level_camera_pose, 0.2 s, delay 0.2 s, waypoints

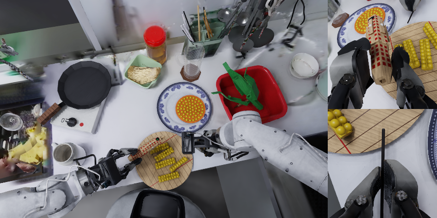R 125 803 133, -44 90 -2, 0 2 100, 3. L -87 696 87, 86 18 48, 40 35 -85, 22. Camera 841, 0 95 33, 100 0 0
R531701283456590498500502600003 L478674272586518548540535415022

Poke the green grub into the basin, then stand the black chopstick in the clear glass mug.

R534680284455589498499502600000 L491672278588516545527561426000
